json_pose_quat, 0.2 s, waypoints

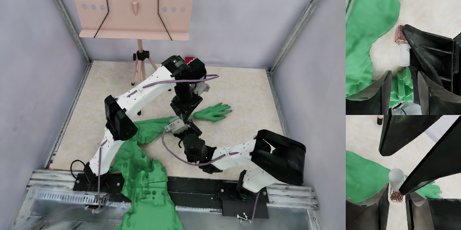R 259 -61 134, 96 24 -14, 28 -77 58, 21. L 254 -38 190, -3 -25 -97, -68 -70 20, 38. Camera -157 -11 860, 52 2 -85, 6 -100 1
{"right": {"position": [0.259, -0.061, 0.134], "rotation": [0.122, 0.686, 0.317, 0.644], "gripper": 0.021}, "left": {"position": [0.254, -0.038, 0.190], "rotation": [0.122, 0.922, -0.365, 0.033], "gripper": 0.038}}

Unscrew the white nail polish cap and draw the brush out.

{"right": {"gripper": 0.011}, "left": {"position": [0.245, -0.032, 0.187], "rotation": [0.114, 0.925, -0.363, 0.007]}}
